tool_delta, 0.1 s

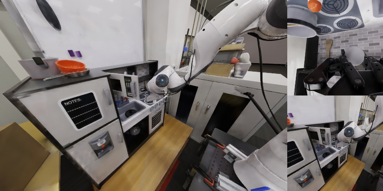R 11 314 674, -23 53 82, -96 2 -28, 35. Camera 464, -2 48 88, 100 4 0

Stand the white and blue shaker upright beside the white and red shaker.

R549507508500498501465
